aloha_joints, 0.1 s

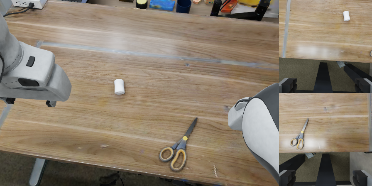R joints -1 -37 0 -159 0 121 46, 330 -255 300, -1 1 -100, -3 -100 -1, 78. L joints 1 -39 1 -158 -1 120 44, 334 258 318, 2 -2 -100, 5 -100 2, 78. Camera 93 -15 794, 52 7 -85, 14 -99 0
[0.018, -0.674, 0.018, -2.751, -0.012, 2.093, 0.775, 1.00, -0.011, -0.652, -0.007, -2.778, 0.000, 2.113, 0.804, 1.00]

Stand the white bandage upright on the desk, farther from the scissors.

[0.011, -0.635, 0.004, -2.762, -0.021, 2.169, 0.753, 1.00, -0.011, -0.652, -0.007, -2.778, 0.000, 2.113, 0.804, 1.00]
